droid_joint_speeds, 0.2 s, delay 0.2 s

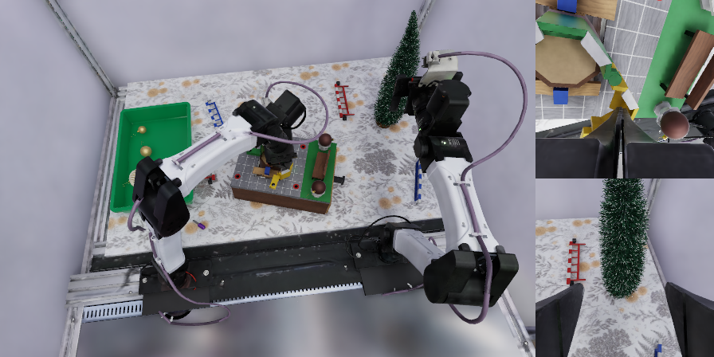R joints -11 55 50 -5 3 -8, 343 -381 300, 96 -23 -16, -21 -97 15, 85. L joints -53 107 101 -62 -2 -50, 240 -39 166, 26 -28 -93, -8 -96 27, 0. Camera -167 44 881, 46 -3 -89, -11 -99 -2

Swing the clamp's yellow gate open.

[0.00, 0.00, 0.00, 0.00, 0.00, 0.00, 0.00, 0.00, -0.02, 0.00, 0.00, -0.01, -0.02, 1.00]
